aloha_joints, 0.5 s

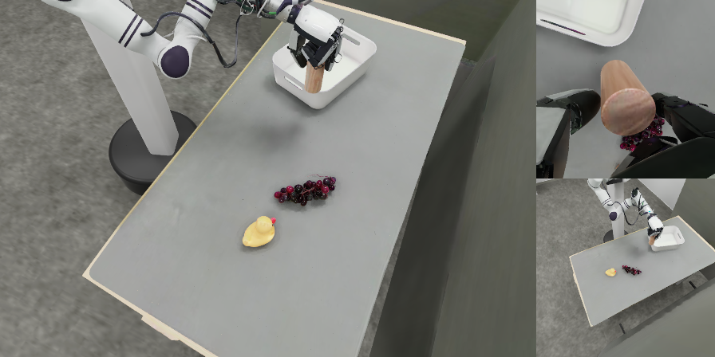R joints 49 -85 -130 98 -22 -86 34, 454 -254 217, 10 -14 -99, 56 -81 17, 45, tips 14 35 153, 16 107 157, -2 74 89, -21 74 81, -41 76 77. Camera 13 -780 816, 25 44 -86, 86 -50 0
[0.854, -1.488, -2.270, 1.704, -0.384, -1.504, 0.592, 0.48, 0.014, 0.035, 0.153, 0.016, 0.107, 0.157, -0.002, 0.074, 0.089, -0.021, 0.074, 0.081, -0.041, 0.076, 0.077]

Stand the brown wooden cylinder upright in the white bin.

[0.861, -1.677, -2.398, 1.689, -0.504, -1.623, 0.625, 0.27, 0.014, 0.035, 0.153, 0.016, 0.107, 0.157, -0.002, 0.074, 0.089, -0.021, 0.074, 0.081, -0.041, 0.076, 0.077]
